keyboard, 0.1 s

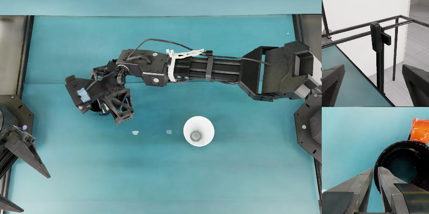R -161 741 209, -40 88 -25, -50 2 86, 2. L -236 517 -4, 82 4 -57, -57 1 -82, 65. Camera 810, -1 96 28, 100 1 0

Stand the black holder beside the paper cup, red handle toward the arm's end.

R> f1 x2
